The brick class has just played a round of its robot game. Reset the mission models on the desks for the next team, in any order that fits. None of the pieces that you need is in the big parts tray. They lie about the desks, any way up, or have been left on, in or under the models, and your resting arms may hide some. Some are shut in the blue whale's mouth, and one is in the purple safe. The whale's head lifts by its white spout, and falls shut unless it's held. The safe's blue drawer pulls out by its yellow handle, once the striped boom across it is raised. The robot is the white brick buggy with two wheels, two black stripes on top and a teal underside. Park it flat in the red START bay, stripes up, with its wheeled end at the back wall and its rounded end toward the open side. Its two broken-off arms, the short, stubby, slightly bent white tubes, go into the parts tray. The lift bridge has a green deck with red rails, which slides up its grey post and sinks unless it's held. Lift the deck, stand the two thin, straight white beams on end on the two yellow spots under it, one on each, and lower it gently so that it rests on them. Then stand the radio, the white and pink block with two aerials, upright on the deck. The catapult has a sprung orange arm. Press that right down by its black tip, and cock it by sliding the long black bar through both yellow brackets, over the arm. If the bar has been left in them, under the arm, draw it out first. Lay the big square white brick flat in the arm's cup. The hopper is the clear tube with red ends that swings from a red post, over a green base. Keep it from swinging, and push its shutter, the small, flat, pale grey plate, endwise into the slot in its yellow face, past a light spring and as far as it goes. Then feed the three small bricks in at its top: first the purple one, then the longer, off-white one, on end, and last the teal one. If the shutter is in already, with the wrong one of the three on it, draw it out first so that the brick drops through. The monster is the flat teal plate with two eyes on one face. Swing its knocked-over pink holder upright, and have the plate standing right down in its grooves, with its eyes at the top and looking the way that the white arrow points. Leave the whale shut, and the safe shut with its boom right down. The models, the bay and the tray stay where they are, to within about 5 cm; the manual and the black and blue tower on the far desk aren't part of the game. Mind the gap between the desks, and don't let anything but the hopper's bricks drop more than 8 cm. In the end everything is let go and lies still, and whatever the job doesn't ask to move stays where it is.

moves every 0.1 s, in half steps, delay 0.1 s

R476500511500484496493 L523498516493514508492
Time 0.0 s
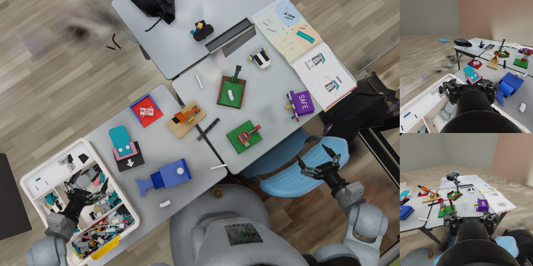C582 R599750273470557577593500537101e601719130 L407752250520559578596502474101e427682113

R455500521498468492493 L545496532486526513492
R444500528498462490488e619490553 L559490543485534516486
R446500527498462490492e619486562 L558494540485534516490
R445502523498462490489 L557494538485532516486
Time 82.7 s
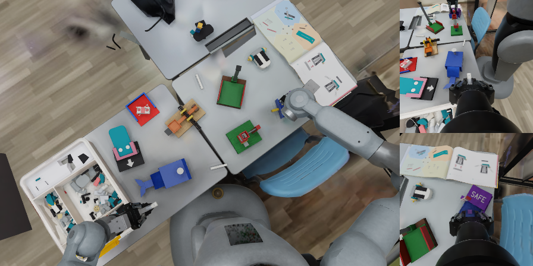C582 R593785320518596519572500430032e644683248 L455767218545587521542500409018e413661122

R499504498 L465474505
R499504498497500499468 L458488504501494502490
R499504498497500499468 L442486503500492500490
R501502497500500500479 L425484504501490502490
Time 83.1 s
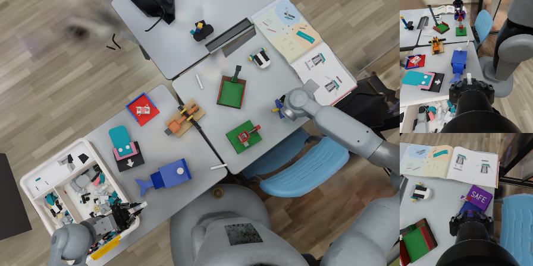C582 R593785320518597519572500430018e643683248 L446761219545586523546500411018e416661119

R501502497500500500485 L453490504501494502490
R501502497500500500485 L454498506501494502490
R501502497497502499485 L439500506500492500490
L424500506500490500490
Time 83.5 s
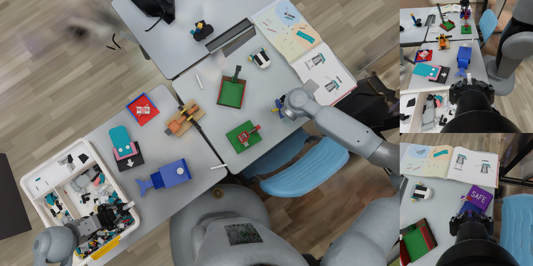C582 R593785320518597519572500430015e643683248 L435760219543587525550500413018e417661118

L452500505
R496472495500498500490 L452500505501494502490
R493444494500496500490 L438500504500494500490
R491426500503494501490 L423500505500490500490
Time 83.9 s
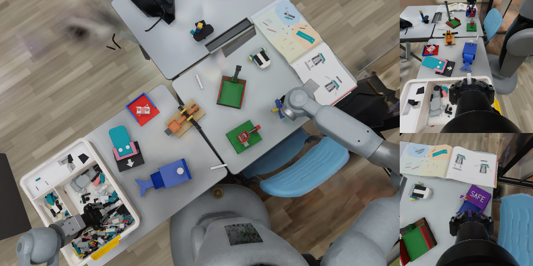C582 R593782319519597517572498431015e644683248 L423760220542587527554500416018e416662119

R495452503e509492491 L452502505501494502490
R487454495501492502490e509494491 L453504504501494502490
R480446485498486501490 L441508505500494500490
R474430488501482502490 L425510504500490500490
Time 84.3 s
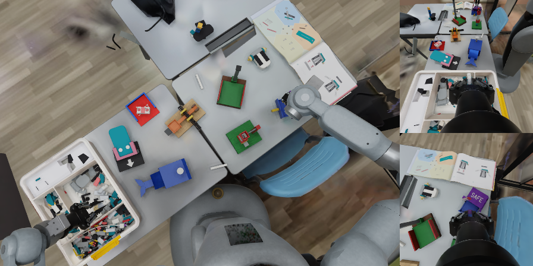C582 R591771317518597518576498435016e646679246 L412760221540587529558500419018e414663121

R482454495503490501490 L453506502500494500490
R483460492502488499490 L456516500500494500490
R476452482500482500490 L445526505500494500490
R468438484503478501490 L431532503500490500490
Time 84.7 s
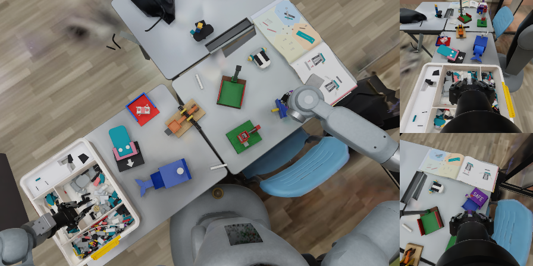C582 R587762315516597520582499443016e647676246 L401762222539587531562500421018e411664125

R481460491503486501490 L457518502500494500490
R474468486501482502490 L471534498498496501490
R464466475500472500490e504472500 L475556503
R470470483502478499490e502470504 L479546498500496500490
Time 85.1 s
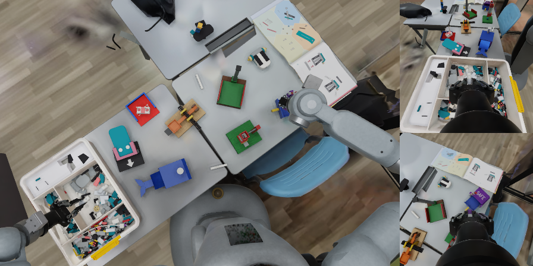C582 R581753311512597522590499456016e648673245 L392769223538587532564500423018e407665129

R470480478502476499490 L489548496
R460484470500468500490 L497562499
R451488465500464500490 L503560497
R449494466501464502490 L501546497
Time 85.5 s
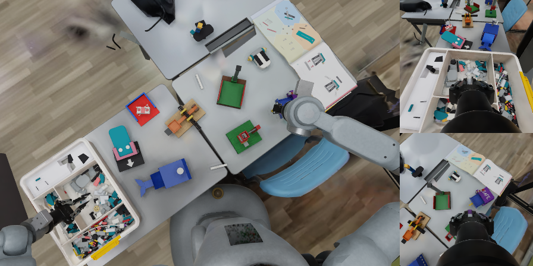C582 R575750307508597525596499472016e649670245 L390779223537587533566501425018e404666134

R448498464501464502490 L499524498
R451498465500464500490e493482510 L499508498
R448500464500464500490e491480513 L499500503500500500514
R452500467502464499490 L501500502500502500513
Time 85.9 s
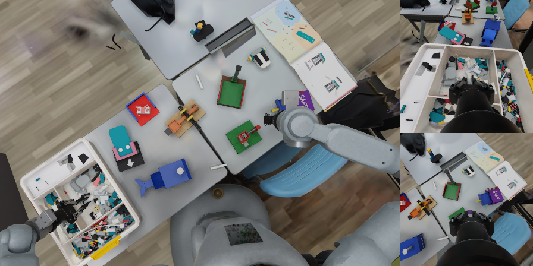C582 R564749299500597526600500501016e648668246 L390785222537587533566500425019e403667136

R450508463500462500490 L501500502500500500511
R450512463500462500490
R455516464500466500490e486488517
R461518467498472501490e486484517
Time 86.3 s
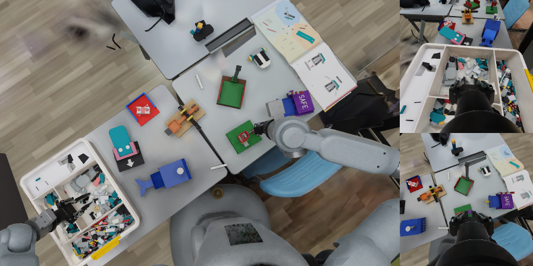C582 R553751293493596526596500528016e646668249 L390785222538587532566500425030e402667137

R470512478500478500490
R477512484500482500490
R482512484500486500490
R486512484500490500490e490484511
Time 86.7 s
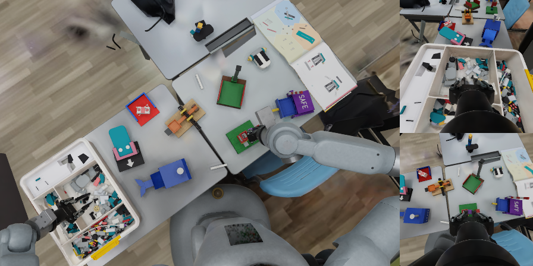C582 R548753289489596524591500542016e644666251 L390784223538587533566500425030e402667137

R487510486500490500490e489476514
R490504493501492497490
R490506493500494500490
R491506495500494500490
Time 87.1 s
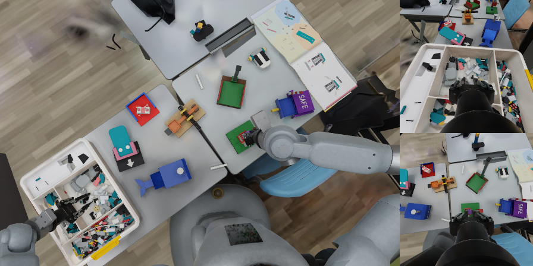C582 R545755287488596524588500548016e642663253 L390784223538587533566500425030e402667137

R494506492500494500490e493482508
R492506493500494500490e491476509
R497502497
hold
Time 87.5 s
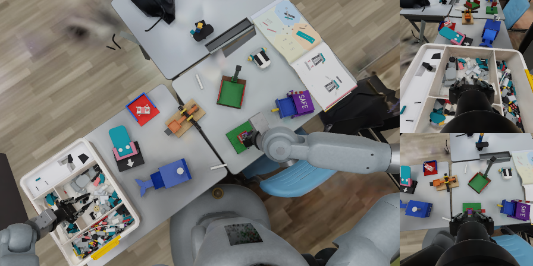C582 R544756285487596523586500551016e641661255 L390784223538587533566500425030e403667137

hold
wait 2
R498508501498498501490 L494472496
R497518503 L490442492
R501520502 L489444494
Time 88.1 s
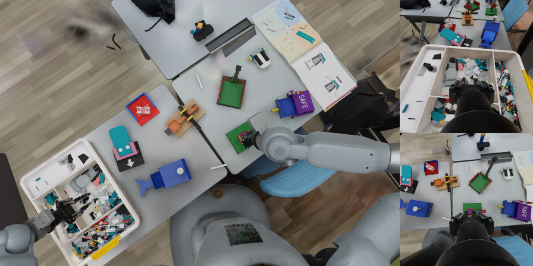C582 R543757286486596523585500552016e640661255 L390781222538587533566500425030e404667135

R502516499e488482512 L505452515501488502510
R502514499e486476513 L519452533500476500510
R503508501 L525458535502482499507
R502506499 L528466542503480501511
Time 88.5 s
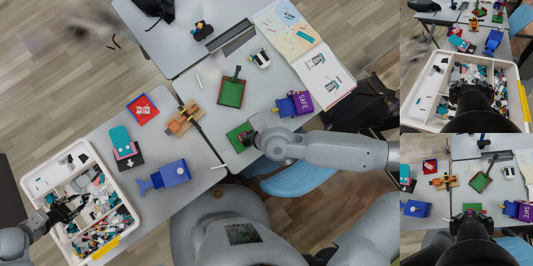C582 R543760286486596522585500552016e639659256 L390771225534587536573500432038e407666129

L534470550501470502510
Re489478509 L530478537502482499507
R500500500499500498514e487472510 L532486540504482498510
R500498500499500498512 L529492553501468502508
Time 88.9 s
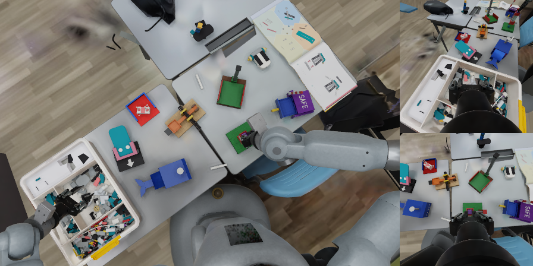C582 R543760286486597522585500552016e638657257 L396766234526587543585501447050e410668126

R501500502500500500509 L547494560502468499513
L548496562502470499510
Re491478504 L545500559502468499514
Re489472505 L547496560502468499509e484512523
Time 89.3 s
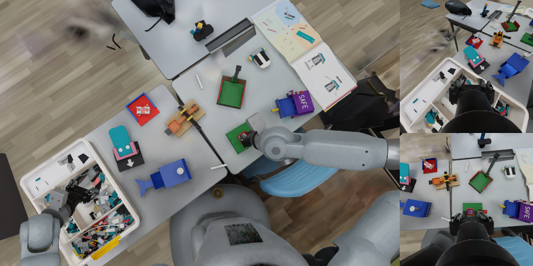C582 R543760285486597522585500553026e637655258 L402765246513586549596502471065e411672126

L549498559502468499513e467484539
L546502558500470500509
L547510553500468500511
Re489482505 L545510559500468500507e452496577
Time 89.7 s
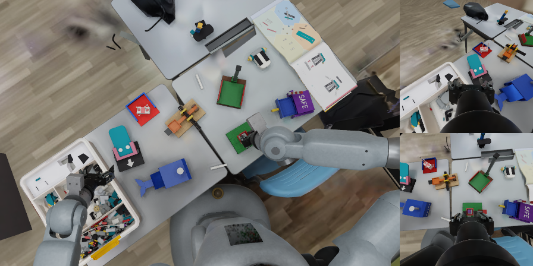C582 R543760286486597522585500553026e636651258 L409765259500586552600501498080e405673134

Re487476506 L545514554500472500508e445478596
L534514546501476502505
L528516533500480500500
L521514528500486500500
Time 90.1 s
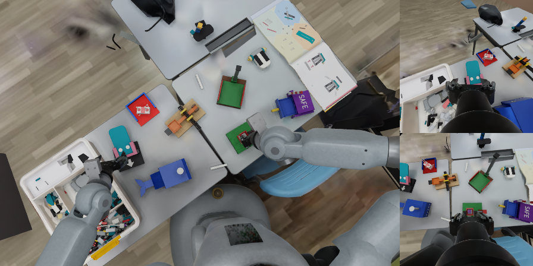C582 R543760286486597522585500552026e635648259 L417768269488585551598501520089e396671152

L516514521500490500500
Re489480505 L510514517500490500500
Re487476506 L507510515498492501500
L504506514498494501500
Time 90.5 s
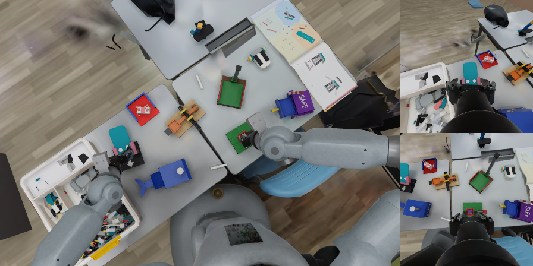C582 R543760286486597522585501552026e634647259 L420770273485585550596500528089e392666165

L503504512501494502500
L502506508
L504510505500496500500
Re489484505 L503508507
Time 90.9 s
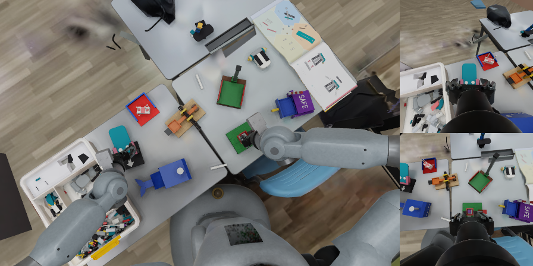C582 R543760286486597522585500552026e633645259 L421771276482585549595501532089e390662173

Re486480504 L503506507498496501500
L500504504
hold
hold
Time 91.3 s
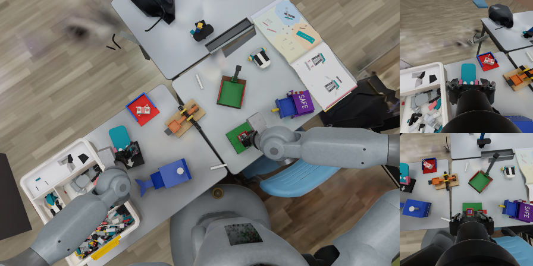C582 R543760286486597522585500552026e632643260 L422772277481585548594501535089e390660179

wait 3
R502470499 L496514506
R506440499 L491526515
R504436505 L491528513500502500500
R509474533505498502507 L492522510
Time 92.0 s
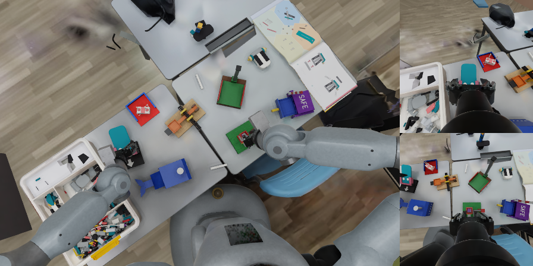C582 R544753285487597521585500552026e634640257 L421775279481585549594501535089e390658184

R516504559505498502507 L493520508
R525518568503502503505 L495520509
R518514540 L495512504
R518518540503500501507e495490503 L498510505
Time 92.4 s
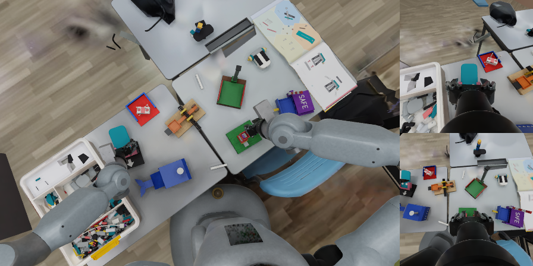C582 R547753296485596525585500553032e636640255 L420779281481585549594501534089e390657190

R518522553503498503507e489490505 L499512507
R528524571505500502505 L497514508
R519516546 L496510506
R519520542502502499506 L499504503
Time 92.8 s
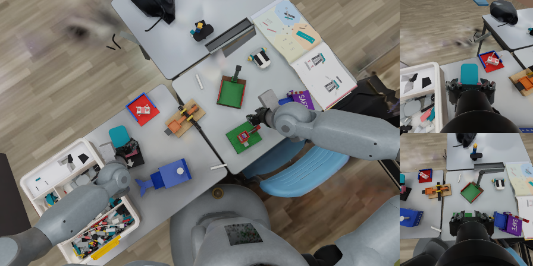C582 R550756306482595527584500554039e635639256 L419782282481585549594501534089e391657193

R518524553503500501506e485496511
R523528564503500503500e483496515
R521516545
R519516546504502500507 L501500502501500497460
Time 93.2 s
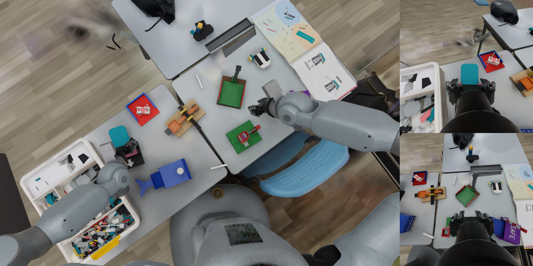C582 R553760317480594529584501555044e633640258 L419782282481585549594501534089e391657193

R519524555503498503506 L501500502501500497460
R526528565503500503500e480504518 L497500499500500500460
R520520544e476492515 L497500499500500500460
R518518544504500498507 L497500499500500500460
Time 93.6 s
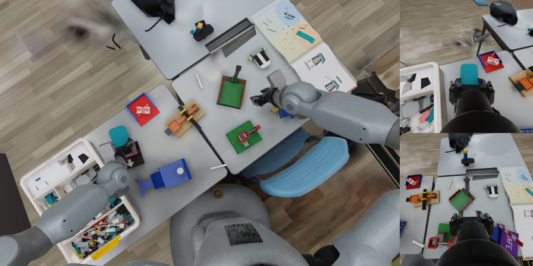C582 R556764327478593531583501555049e630641260 L419782282482585549594500534068e391657193

R519518560505498502507 L497500499500500500460
R526526567505500502505
R522520543
R517520543503500501507 L498496505
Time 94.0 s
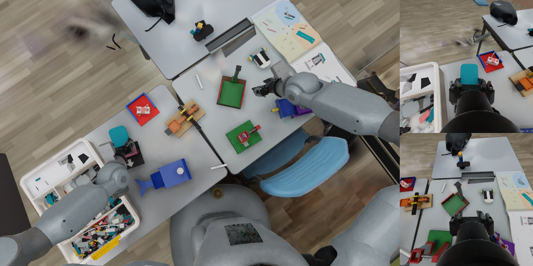C582 R559768338477591534583500556056e627643263 L419782282482585549594500534068e391657193

R519524555503498503506e476516520 L496494511503500503490
R526528567505500502500e472522521 L494492516
R523520545 L496494511
R519522542503502501507 L496492515503500501490
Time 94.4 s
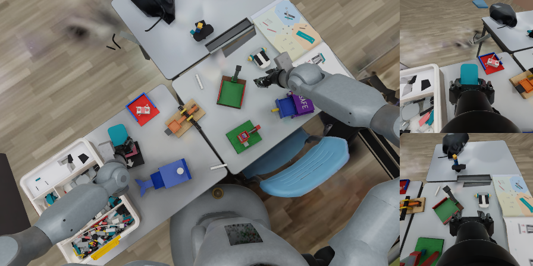C582 R562771349475590536582500557061e623646267 L419781284481584550594500534068e391657193

R519524555503500503507 L491486524505500502490
R525528568505500502505 L489484529508500503490
R517518547 L492488521
R516516539503500501506 L495490518
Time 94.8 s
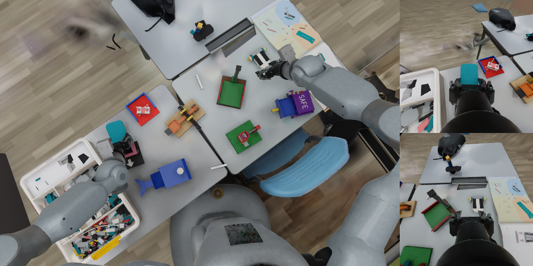C582 R566776359473588539582500557068e619652270 L417779288481582553594500534068e391657194

R513516542503498501506 L493490519503500503490
R516518545503500501505 L492488521505500502490
R512514536 L496492515503502503490
R513512527 L498492514
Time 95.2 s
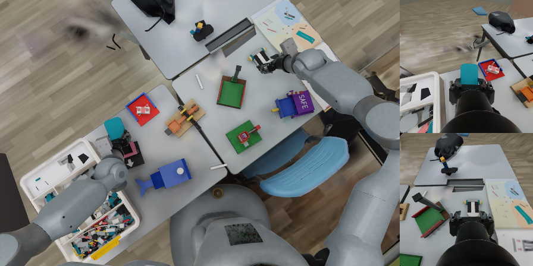C582 R568778367472587540582500558073e615657272 L416777291479581555594501534068e391656195

R508510523503500501500 L499492512503502501490
R506508513 L500494509
R503506503 L499496507500510504490
L499496507499520507490
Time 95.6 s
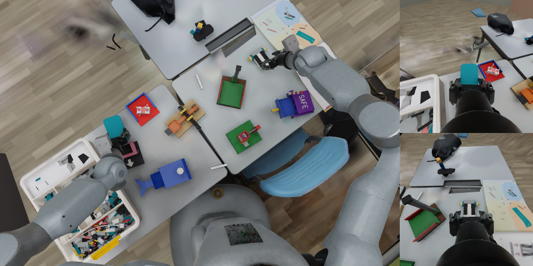C582 R570780371471587541582500558074e614659273 L415776292479580556594501533068e391656195

R497504499 L496496506497524508490
R497504499 L495498504496526511490
L496498506497530512490
L498500501495534513490
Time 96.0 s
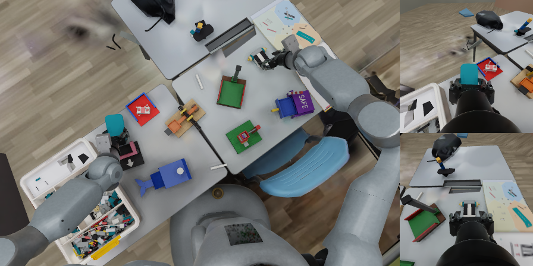C582 R570780372471587541582500558074e613660273 L415776294485580558599509512068e391656192

L497500499495534513490
L496498502495534513490
L496500500495534513490
L496498502497534512490
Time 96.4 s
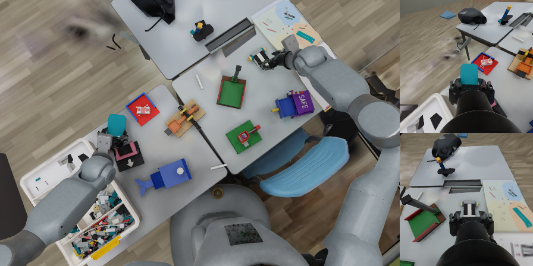C582 R570780371471587541582500558074e613660273 L416776294493581558597519485068e390655189

L497500499495534513490
L496500502495532513490
L496500502495534513490
L496498502495536513490
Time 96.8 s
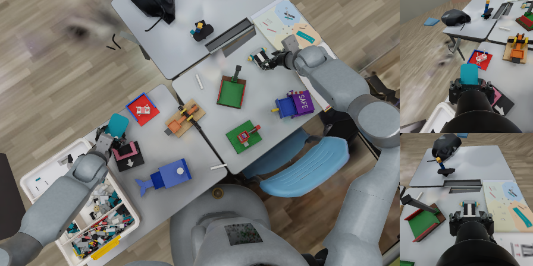C582 R570780371471587541582500558074e613660273 L416776294500583556588527460068e390654188

L496498502495534513490
L497498503496534515490
L499498503496534515490
L499498503495534513490
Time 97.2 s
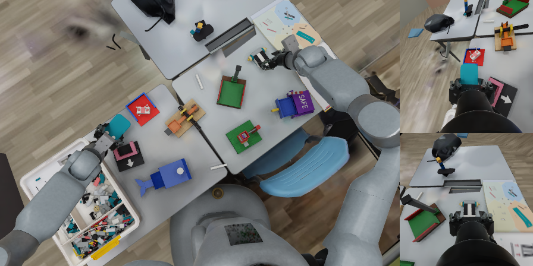C582 R570780371471587541582500558074e613660273 L415776294505585552571534438068e391651190

L499500503495536513490
L497498503495536513490
L496498502495534513490e505486520
L497498503496534515490e505488520
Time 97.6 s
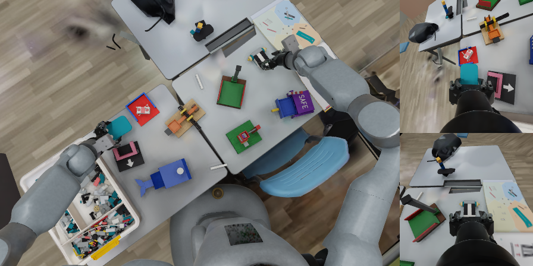C582 R570780371471587541582500558074e613660273 L416776293510588547551536422068e392647195

L499498503495536513490
L501498502495536513490
L496500502496534515490
L501500502495536513490
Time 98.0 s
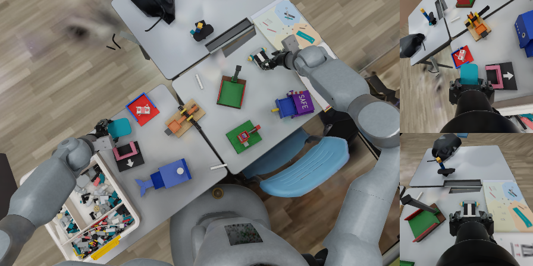C582 R570780371471587541582500558074e613660273 L415776293512590541525537411068e394644200

Re493492503 L499500503495536513490
Re493492503 L496500502495534513490
R503498501 L499502498495536513490
R503496501 L500502500495536513490
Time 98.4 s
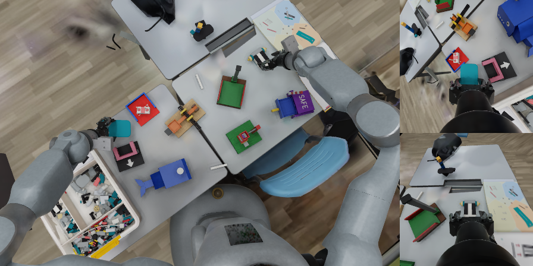C582 R569781371471587540582500558074e612659273 L415776294513593534494535407068e397639207

R501496502 L499502498493534514490
R502496504 L500500500493536514490
R503496503 L500500500495536513490
R503498501 L499502498495534513490e514492525
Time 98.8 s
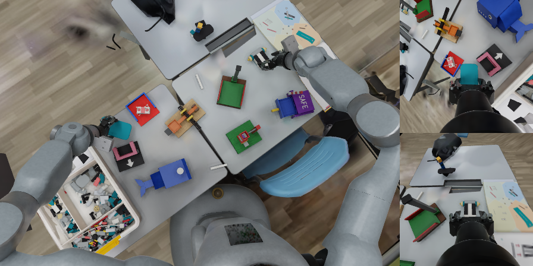C582 R569780371471587540582500558074e612659273 L415776294512596527466529411068e401636214

L501502497495536513490
L503500501495536513490
R503498503 L503500501495536513490
R503498503 L501502497493536514490
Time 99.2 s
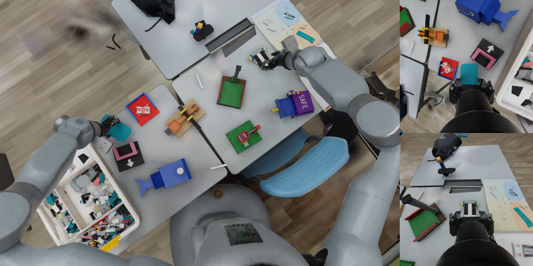C582 R569781371471587540582500558074e612659273 L415776293508597521441522423068e404634219

R501498502 L502502499493534514490
L504502500495534513490
L504502498495536513490e513496518
L505502496495536513490
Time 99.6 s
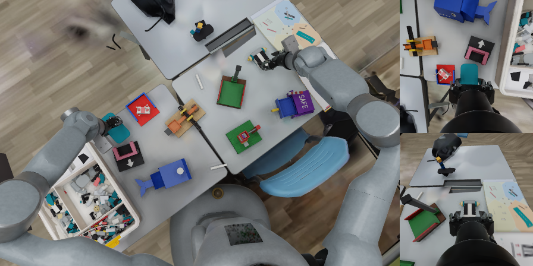C582 R569780371471587541582500558074e612659273 L414776293502599516421511440068e408631225

L507502497496532511490
L509504496495528509490
L506504493494524507490
L507504492494522507490
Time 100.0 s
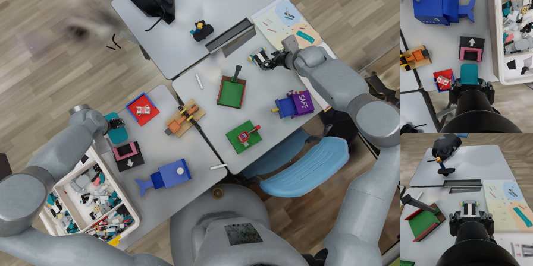C582 R569780371471587541582500558074e612659273 L414776293497599513409503459068e410630228

L506504493497512503490
L506504495
L503502497
L503502497
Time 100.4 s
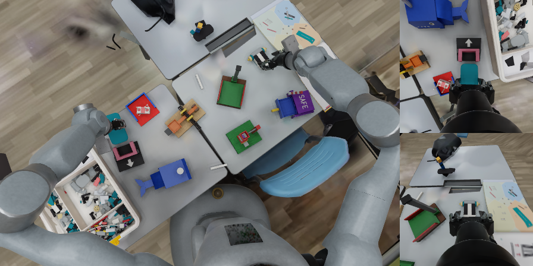C582 R570780371471587541582500558074e612659273 L415776293496599512406500466068e412630229

L503502497
L503502497
L503502497
L503502497
L503502497
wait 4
R494520507 L501500497
R490536511 L503502497
R490538507500502500500
